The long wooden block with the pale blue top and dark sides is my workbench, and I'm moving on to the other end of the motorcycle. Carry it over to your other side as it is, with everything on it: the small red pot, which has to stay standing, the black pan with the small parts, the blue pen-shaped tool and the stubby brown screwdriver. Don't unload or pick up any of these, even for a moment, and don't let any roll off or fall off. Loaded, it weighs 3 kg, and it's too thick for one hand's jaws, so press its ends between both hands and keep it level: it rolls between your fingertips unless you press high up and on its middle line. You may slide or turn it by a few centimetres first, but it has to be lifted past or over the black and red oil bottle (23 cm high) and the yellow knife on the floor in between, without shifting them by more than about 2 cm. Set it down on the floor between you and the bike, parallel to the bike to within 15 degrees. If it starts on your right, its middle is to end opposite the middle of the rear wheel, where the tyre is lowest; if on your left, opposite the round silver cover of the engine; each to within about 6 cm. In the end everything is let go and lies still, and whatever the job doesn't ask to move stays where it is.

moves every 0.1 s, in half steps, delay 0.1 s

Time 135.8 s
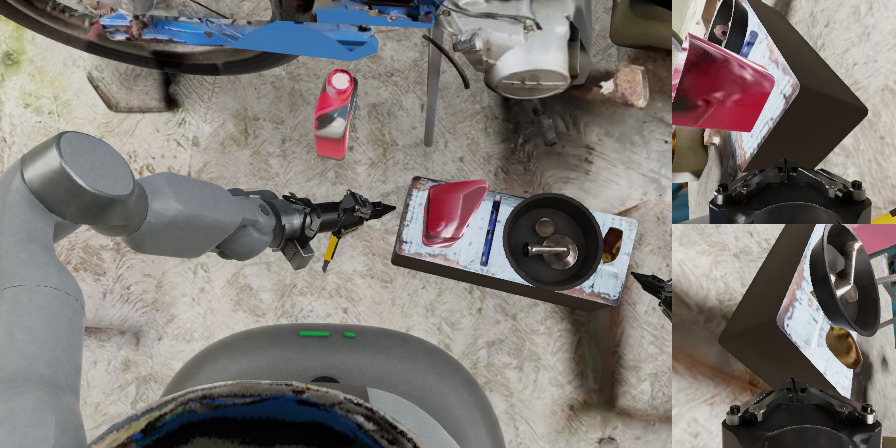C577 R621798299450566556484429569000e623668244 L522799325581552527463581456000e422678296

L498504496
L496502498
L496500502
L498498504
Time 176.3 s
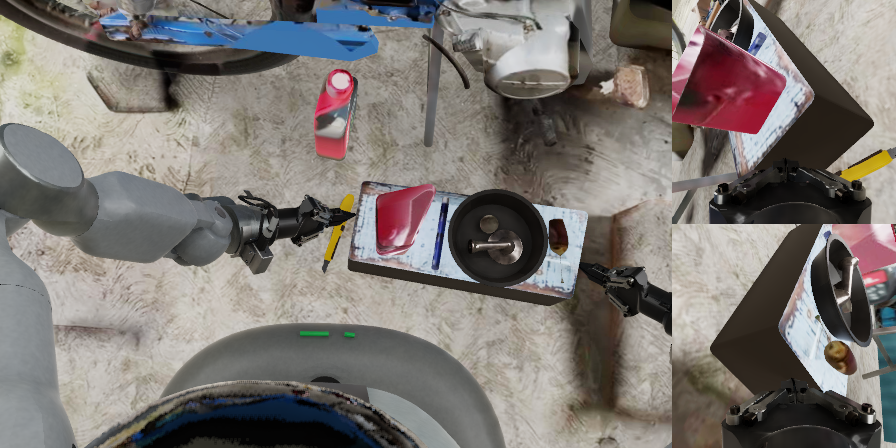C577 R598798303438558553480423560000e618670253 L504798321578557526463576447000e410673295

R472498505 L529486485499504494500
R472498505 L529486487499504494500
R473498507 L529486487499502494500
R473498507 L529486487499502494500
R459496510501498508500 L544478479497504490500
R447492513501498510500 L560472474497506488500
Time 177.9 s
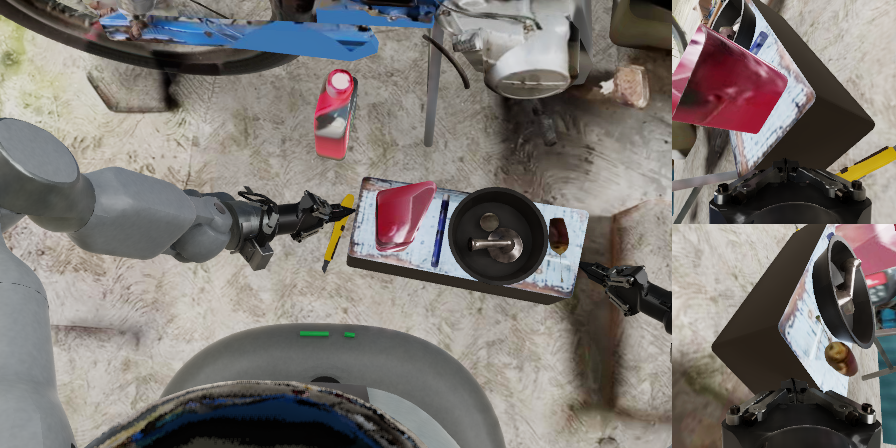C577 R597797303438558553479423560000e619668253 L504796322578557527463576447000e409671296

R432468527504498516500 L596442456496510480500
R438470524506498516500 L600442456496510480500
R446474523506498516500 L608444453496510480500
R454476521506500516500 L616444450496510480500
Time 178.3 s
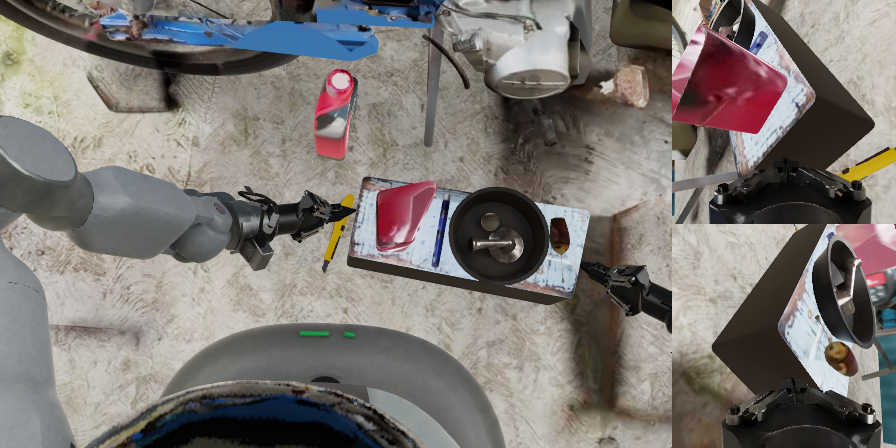C577 R597796303438559552478423560000e619667252 L504795322578557527462576447000e409670296

R464476520506500516500 L624444449496510480500
R472476521506500516500 L629442447496510478500
R464474526506500516500 L622440450496508478500
R464474526506500516500 L620440452496508478500
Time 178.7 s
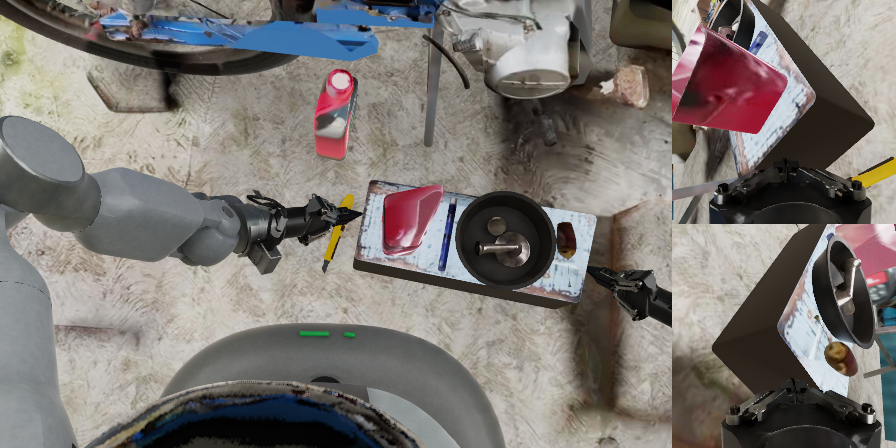C577 R601796301438559552478424561000e619668251 L508796321578557527462576447000e411671296

R466476522506500516500e487512515 L622438450494510479500
R472478521508500515500e487516513 L625438447494510479500
R500500500500500500500 L500500500500500500500
R500500500500500500500 L500500500
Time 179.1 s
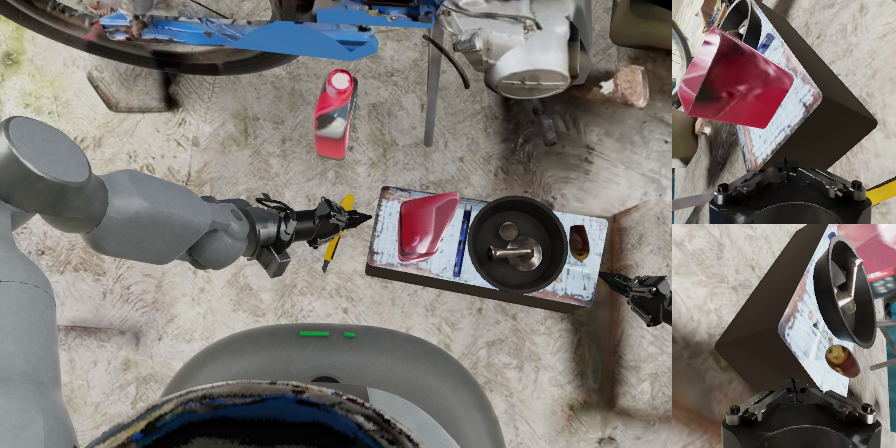C577 R606797299440561552477425562000e620668250 L511795319578556526463576447000e412671297

R508500497
R508500497 L490504501
R506500497 L494504499
R506500497 L494504499
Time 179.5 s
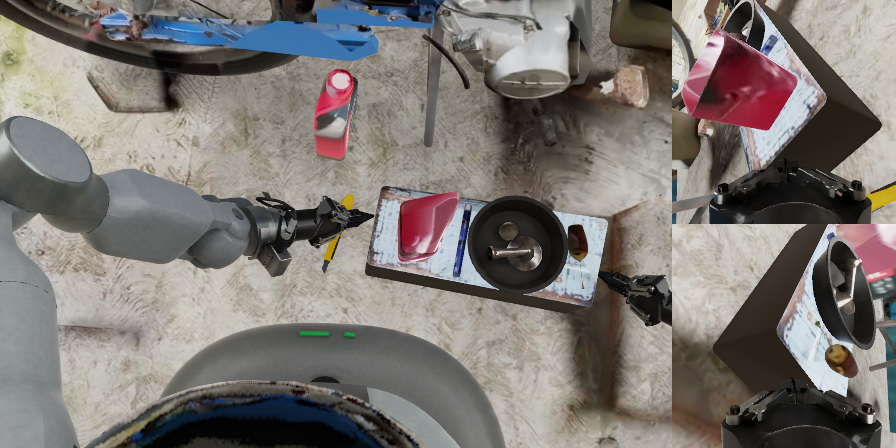C577 R606797299440561552477425562000e620668250 L512794320579555526464577447000e412671297

R518500494500502498500 L484506500
R527500493 L474506503498502500500
R523500494 L478506502
R522502496501510494500 L480508506500508496500
R522502496501514490500 L484508504497514492500
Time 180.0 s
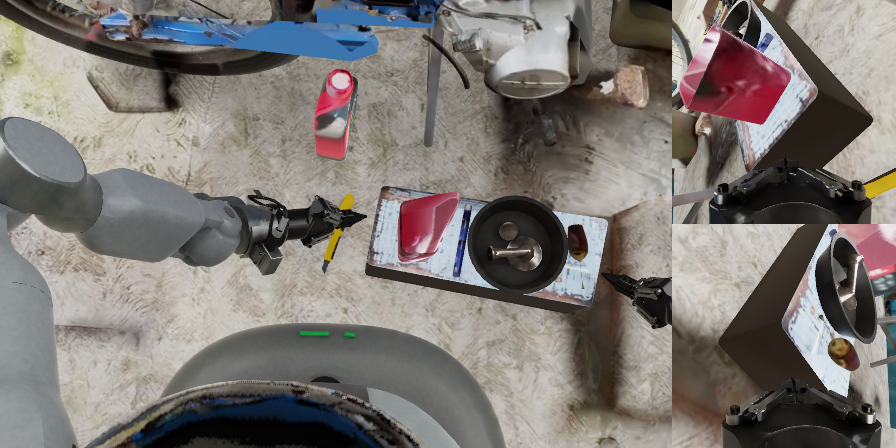C577 R609798298442562553477425562000e620668249 L509795319580555523464576447000e411671296

R513498493499510494500 L481514510500508498500
R510496497499514494500 L489514507499512494500
R510500499499520488500 L494514499495520488500
R504498496499514492500 L487518509497512494500
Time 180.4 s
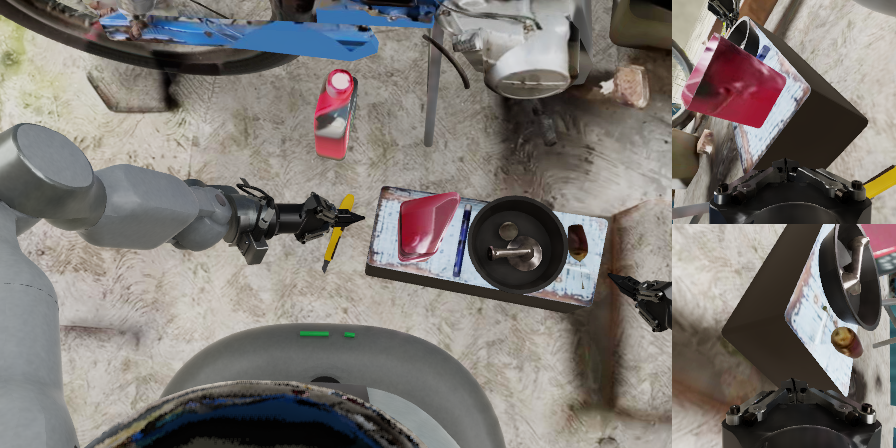C577 R612798298452565558478427564000e623664247 L508796319586549513463577448000e413674296

R500498496499512494500 L487516513500510496500
R504500500501516490500 L496512500497514492500
R500498500501514494500 L492514505499512494500
R498498496500510496500 L493514509500508496500
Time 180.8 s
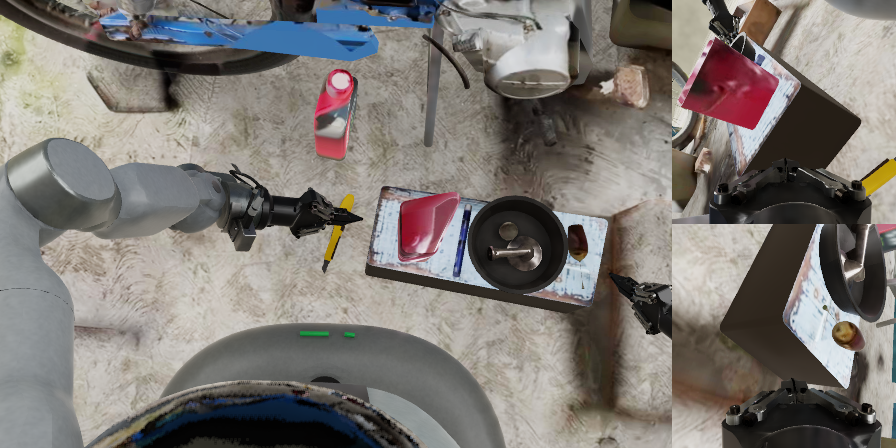C577 R612798298462568563480428566000e625659245 L507798319589544504463578450000e417679294

R504498500500506496500 L495510507
L494506505
R504500498 L496502500
R504500500 L498502498
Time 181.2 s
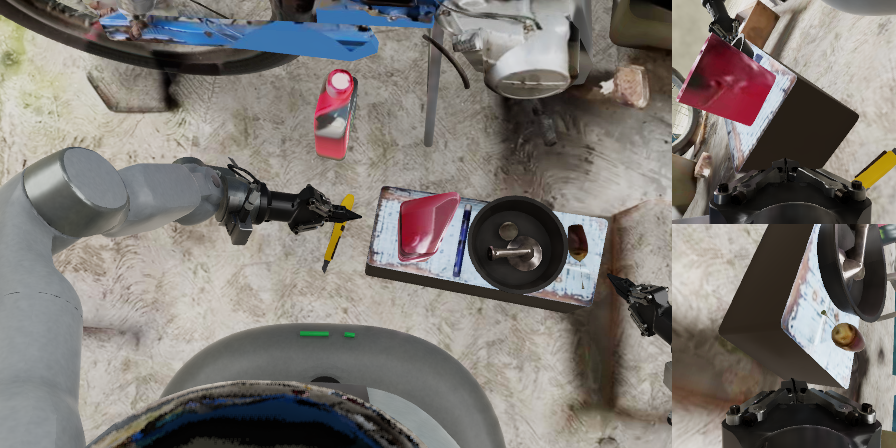C577 R611798298465568564482428567000e626658244 L507799320590543501463579450000e420682293

R504500500 L496502498
R506500499 L496502498
R506500499 L498502498
R506500499
R506500499
R506500499
R504500498
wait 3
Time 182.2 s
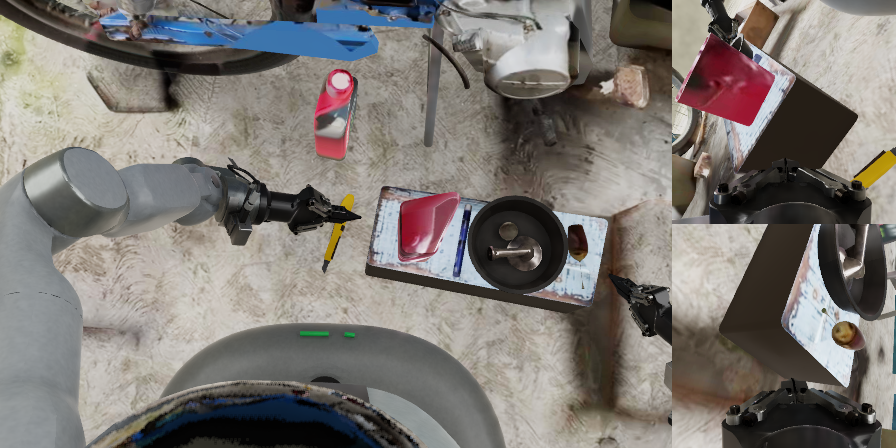C577 R612798298465568564481428567000e626657244 L506799320590543501463579451000e420682293

hold
R486500501 L514502497
R474498505 L525504493500502498500
R470498505 L531502493
R482498504 L518502498
R490498503 L506500503
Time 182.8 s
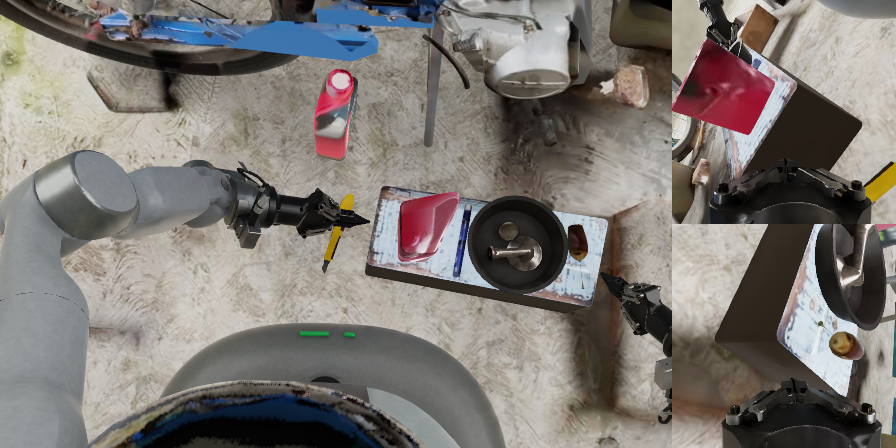C577 R608798299465569564481428567000e626657244 L511799318590543500463579451000e422684293

R494498503 L504500504
R496500500 L504500504
L504500504
R492500503500500502500 L508498499
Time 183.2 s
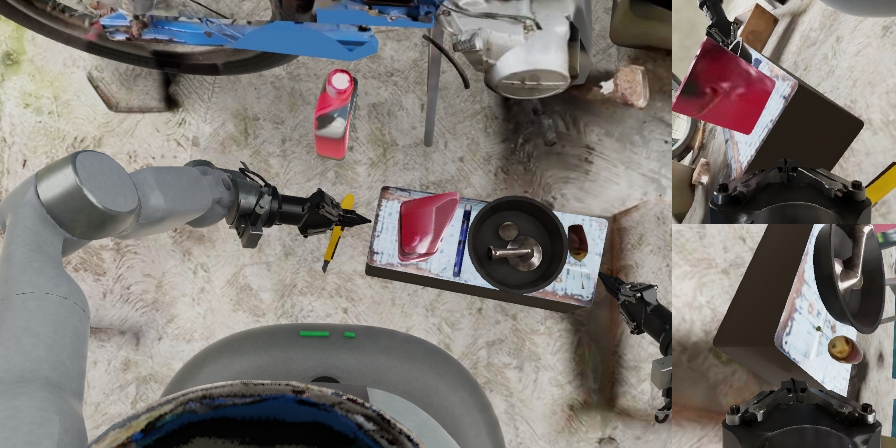C577 R607798299465569564481428567000e626657244 L511800318590543500463579451000e422684293

R486498503 L512496497
R480498504500498504500 L516494494500500496500
R480498506 L516494498e499508494
R480498506 L518494496
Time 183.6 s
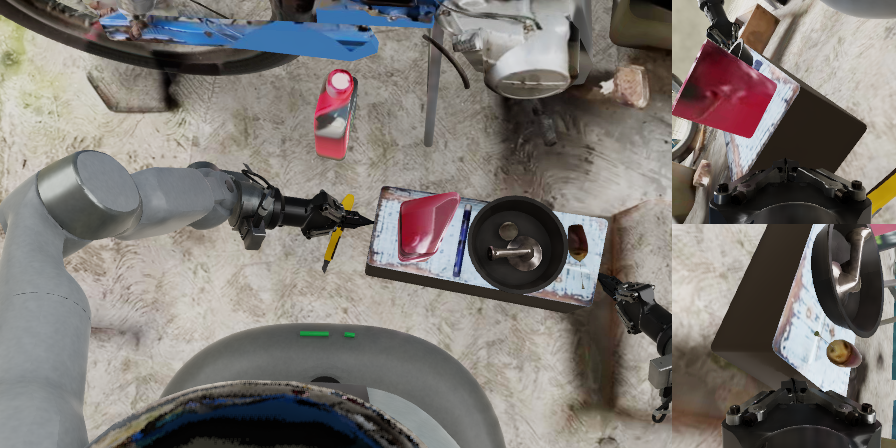C577 R606798299465568564482428567000e626657245 L512799318591542500463579451000e422684293

R479498506502498504500 L518494496
R479498506 L518494494
R479498506 L518492494
R479498506 L518492494
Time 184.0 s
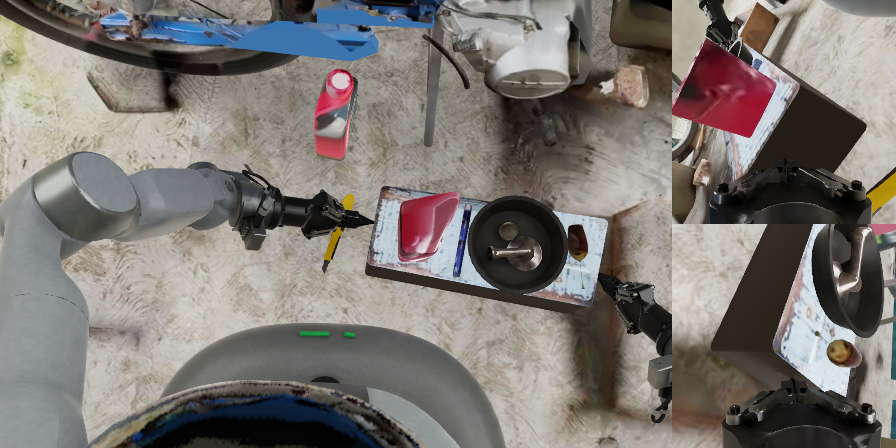C577 R606798299465568564482428567000e626657245 L512800318590543501463579452000e422684292

R480498506 L518492494
R479498506 L518492494
R479498506 L518492494
R480498506 L518492494
R480498506 L518492494
R479498506 L518492494
R479498506 L518492494
R480498506 L518492494
R480498506 L518492494
R479498506 L518492494
R494498503500498502500 L504494502
R504500502500500500500 L495494507498500500500
R508500501 L493496509
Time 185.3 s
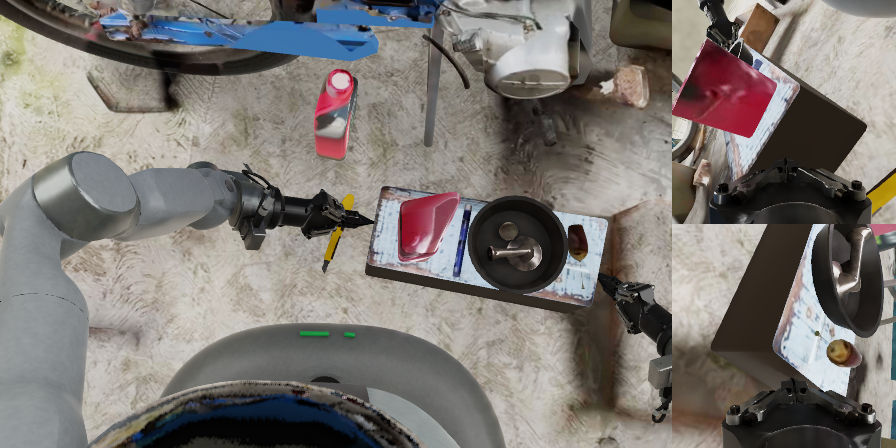C577 R606798299465568564482428567000e626657245 L512799318591543500463579451000e422684292

R506500501 L495498507
hold
R490500501 L506498499
R484498504 L512496497
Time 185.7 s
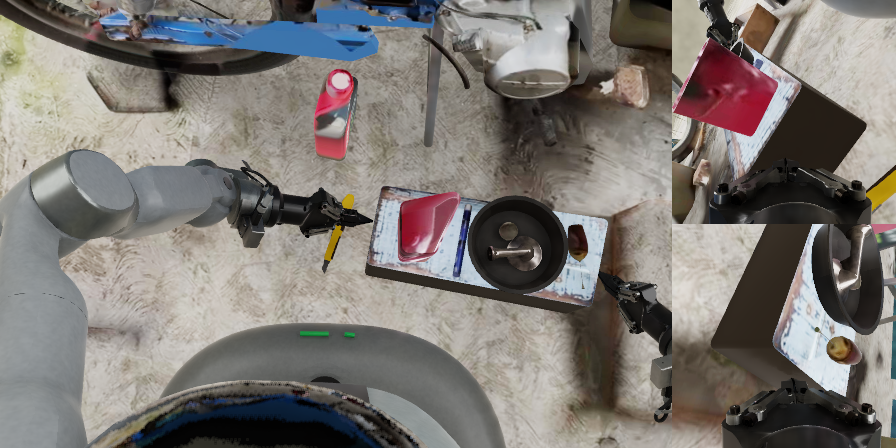C577 R607798299465568564482428567000e626657245 L512799318590543500463579451000e421683292

R480498504 L516494496500500498500
R484498506500498502500 L514494499
R479496506 L516494498
R473496507501498506500 L522492496500500496500
